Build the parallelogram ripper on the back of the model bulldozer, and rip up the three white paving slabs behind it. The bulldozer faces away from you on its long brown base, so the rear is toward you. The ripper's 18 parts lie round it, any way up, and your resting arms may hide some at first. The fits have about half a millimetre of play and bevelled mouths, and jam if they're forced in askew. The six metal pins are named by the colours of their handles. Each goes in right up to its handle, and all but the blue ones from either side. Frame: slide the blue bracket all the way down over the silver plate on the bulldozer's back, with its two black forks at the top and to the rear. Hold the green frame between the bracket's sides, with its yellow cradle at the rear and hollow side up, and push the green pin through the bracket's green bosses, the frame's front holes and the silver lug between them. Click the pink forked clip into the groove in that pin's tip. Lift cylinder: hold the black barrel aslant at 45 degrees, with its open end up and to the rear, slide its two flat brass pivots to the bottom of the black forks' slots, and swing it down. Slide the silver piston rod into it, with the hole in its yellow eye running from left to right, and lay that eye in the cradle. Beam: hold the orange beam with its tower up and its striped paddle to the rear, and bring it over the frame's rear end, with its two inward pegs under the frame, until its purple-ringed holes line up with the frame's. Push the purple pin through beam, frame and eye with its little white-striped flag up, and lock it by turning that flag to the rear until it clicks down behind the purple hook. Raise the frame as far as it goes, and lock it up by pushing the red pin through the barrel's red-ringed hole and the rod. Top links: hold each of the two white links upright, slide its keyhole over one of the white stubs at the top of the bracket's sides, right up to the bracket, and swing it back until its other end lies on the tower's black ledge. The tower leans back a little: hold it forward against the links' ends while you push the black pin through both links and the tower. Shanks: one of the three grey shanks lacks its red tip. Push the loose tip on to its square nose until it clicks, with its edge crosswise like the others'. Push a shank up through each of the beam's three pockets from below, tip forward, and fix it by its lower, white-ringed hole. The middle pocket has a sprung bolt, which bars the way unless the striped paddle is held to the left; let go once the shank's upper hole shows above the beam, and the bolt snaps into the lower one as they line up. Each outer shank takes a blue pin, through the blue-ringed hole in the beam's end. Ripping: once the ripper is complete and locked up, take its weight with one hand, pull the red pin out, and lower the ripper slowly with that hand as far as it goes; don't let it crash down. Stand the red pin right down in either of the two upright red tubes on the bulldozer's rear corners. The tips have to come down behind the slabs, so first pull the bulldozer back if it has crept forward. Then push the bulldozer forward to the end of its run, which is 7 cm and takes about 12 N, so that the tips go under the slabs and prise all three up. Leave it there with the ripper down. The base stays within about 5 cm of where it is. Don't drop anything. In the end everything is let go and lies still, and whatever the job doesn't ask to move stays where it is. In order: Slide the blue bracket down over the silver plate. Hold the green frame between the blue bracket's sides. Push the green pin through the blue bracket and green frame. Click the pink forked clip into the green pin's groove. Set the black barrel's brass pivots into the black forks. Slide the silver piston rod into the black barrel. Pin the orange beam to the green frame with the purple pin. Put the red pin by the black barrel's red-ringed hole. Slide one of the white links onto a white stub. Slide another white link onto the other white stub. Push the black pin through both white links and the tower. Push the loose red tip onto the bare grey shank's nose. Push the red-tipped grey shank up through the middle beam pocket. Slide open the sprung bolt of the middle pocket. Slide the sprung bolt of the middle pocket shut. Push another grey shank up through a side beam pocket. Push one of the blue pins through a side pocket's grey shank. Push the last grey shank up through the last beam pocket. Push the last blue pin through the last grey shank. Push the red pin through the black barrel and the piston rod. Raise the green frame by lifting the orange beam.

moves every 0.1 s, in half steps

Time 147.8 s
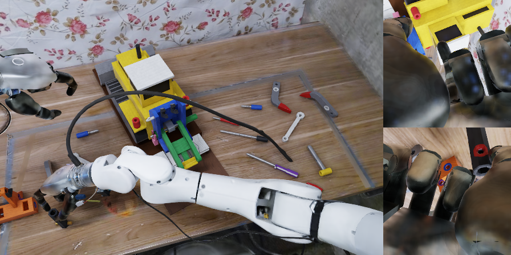C555 R410698323453570447576501435023e546644306 L428636364522595521538472588038e401612253

R501502498500500500474
R500502500500500500483
R500502500500500500483
R500502500500500500483
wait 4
R502476501
R502450501
R497430503
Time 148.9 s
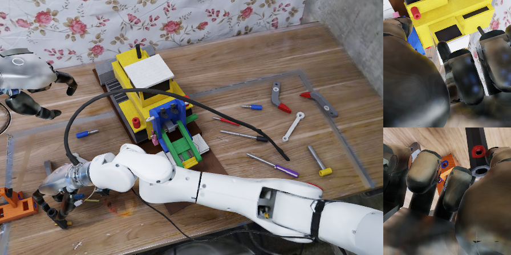C555 R411694322454571446576499435020e546644306 L428636364522595521538472588038e401612253

R496424507
R498450508
R498476508
R500494506
R500494506
R500494506
R500494506
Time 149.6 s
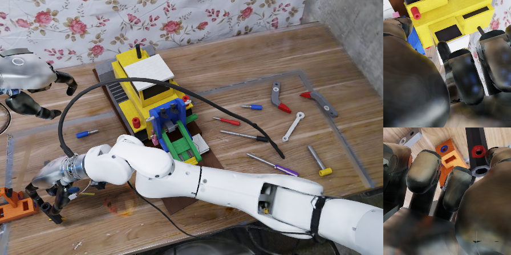C555 R410686322454570446576500435020e546643307 L428636364522595521538472588038e401612253

R501496504
R501498504
hold
hold
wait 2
R525486508506496502490
